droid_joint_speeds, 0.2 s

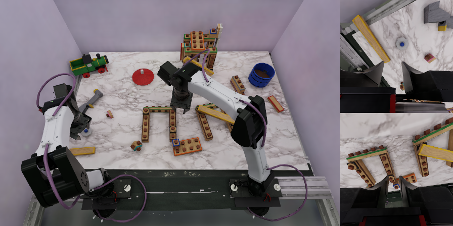R joints 45 123 117 -75 13 57, 313 -2 120, 25 -6 -97, -22 -98 0, 32. L joints 20 76 55 -55 -18 -43, 215 418 97, 11 36 -93, 92 -40 -5, 54. Camera -107 49 848, 48 -1 -88, -1 -100 0

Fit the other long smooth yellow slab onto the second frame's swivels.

[0.00, 0.00, 0.00, 0.00, 0.00, 0.00, 0.62, 0.30, -0.22, -0.25, 0.05, -0.15, -0.38, 0.38]
